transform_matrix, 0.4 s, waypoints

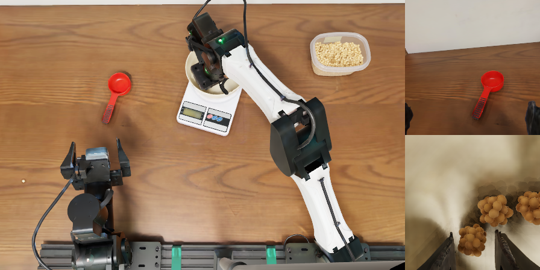R 467 36 70, 23 13 -96, 48 -88 0, 28. L 238 289 177, 98 18 -13, 15 -97 -17, 90. Camera 22 43 905, 32 1 -95, 1 -100 -1
right matrix: 0.845 0.482 0.231 0.467 0.465 -0.876 0.125 0.036 0.263 0.002 -0.965 0.070; gripper: 0.028
left matrix: 0.159 0.154 0.975 0.238 -0.147 -0.973 0.178 0.289 0.976 -0.171 -0.132 0.177; gripper: 0.090

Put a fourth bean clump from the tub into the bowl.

right matrix: 0.820 0.478 0.314 0.469 0.446 -0.879 0.172 0.026 0.358 -0.001 -0.934 0.161; gripper: 0.029
left matrix: 0.158 0.154 0.975 0.238 -0.147 -0.973 0.177 0.289 0.977 -0.171 -0.131 0.177
